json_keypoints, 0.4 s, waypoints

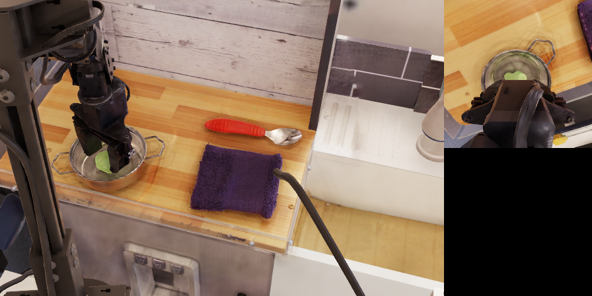R 247 92 35, -3 -1 -100, -38 -93 2, 39. Camera -175 -185 587, 64 19 -75, 28 -96 0
{"arm": {"points": [250.3, 93.3, 155.2, 258.1, 119.0, 34.7, 235.9, 64.8, 35.9]}}

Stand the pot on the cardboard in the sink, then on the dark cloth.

{"arm": {"points": [243.3, 45.4, 181.5, 242.7, 79.5, 64.2, 225.2, 36.9, 61.0]}}
